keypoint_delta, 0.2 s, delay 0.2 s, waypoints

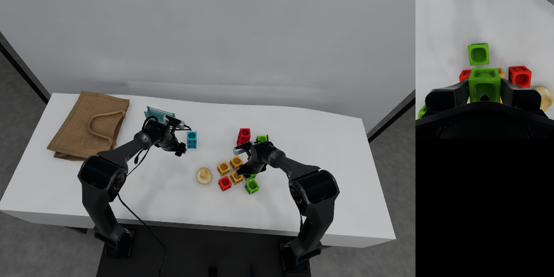R 191 969 403, -3 100 4, -91 -1 -40, 44. L -127 926 491, 10 97 23, -91 0 42, 66. Camera 1101, 1 86 50, 100 -2 0

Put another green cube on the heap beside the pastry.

R472538451484499496513499508 L500501500496499502504499498
